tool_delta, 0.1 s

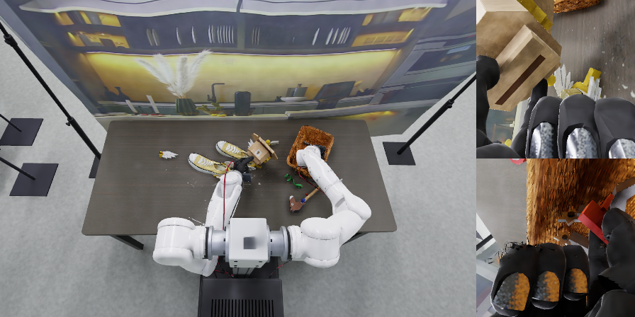R 418 1273 671, -16 99 -4, -70 -14 -70, 5, tips 16 -150 195, 11 -156 187, 2 -128 109, 15 -127 98, 24 -125 89. L 91 1173 609, 73 -20 65, -6 93 35, 41, tips -22 133 195, -12 179 190, -18 123 105, -6 123 92, 0 126 80. Camera 1347, 1 88 47, 100 -2 0

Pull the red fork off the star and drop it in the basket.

R501500509500500500495t500500500i500500500l500500500 L500500500500500500459t500500500i500500500
